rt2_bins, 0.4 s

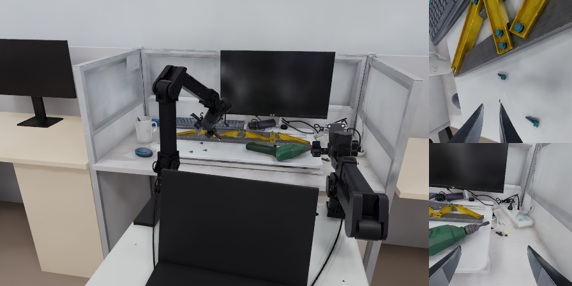R 243 -293 111, 99 2 -11, 3 -99 11, 88. L 340 260 57, 44 44 -78, -16 -82 -55, 21. Camera -964 -97 593, 90 20 -39, 22 -98 1

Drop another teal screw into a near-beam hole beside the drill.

0 128 128 128 128 128 128 0 114 132 126 139 168 88 192
